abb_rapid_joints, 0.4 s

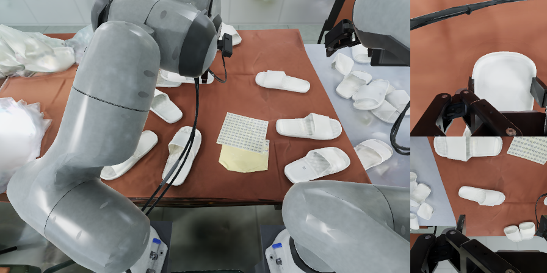R joints -5 -63 -6 -161 -1 127 -7, 352 -287 399, 49 1 -87, 0 100 1, 87. L joints -28 48 16 -83 -11 129 -97, 697 57 45, 0 6 -100, -100 3 0, 70. Camera -111 12 710, 58 4 -81, 4 -100 -2
T_ROB_R: MoveAbsJ [-4.7,-62.9,-6.4,-160.6,-1.5,126.7,-7.3], vmax, fine, tool0;
T_ROB_R: g_MoveTo 87.4;
T_ROB_L: MoveAbsJ [-27.8,48.1,16.0,-83.3,-11.1,129.2,-96.8], vmax, fine, tool0;
T_ROB_L: g_MoveTo 69.9;

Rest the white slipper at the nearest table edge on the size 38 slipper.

T_ROB_L: MoveAbsJ [-26.9,49.6,15.9,-83.5,-11.7,130.8,-95.6], vmax, fine, tool0;
T_ROB_L: g_MoveTo 30.6;
